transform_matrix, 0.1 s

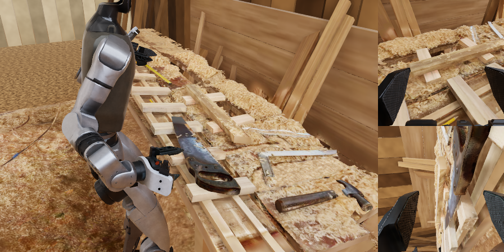R 120 -269 82, 92 33 -21, -20 -7 -98, 68. L 162 280 205, 89 -37 -26, -37 -93 6, 82. Camera -47 -940 560, 25 85 -47, 96 -28 0
right matrix: 0.333 -0.195 0.923 0.120 -0.943 -0.067 0.326 -0.269 -0.002 -0.979 -0.206 0.082; gripper: 0.068
left matrix: 0.261 -0.365 0.893 0.162 -0.045 -0.929 -0.367 0.280 0.964 0.056 -0.259 0.205; gripper: 0.082

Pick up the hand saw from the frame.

right matrix: 0.322 -0.197 0.926 0.122 -0.945 -0.011 0.326 -0.268 -0.054 -0.980 -0.189 0.079
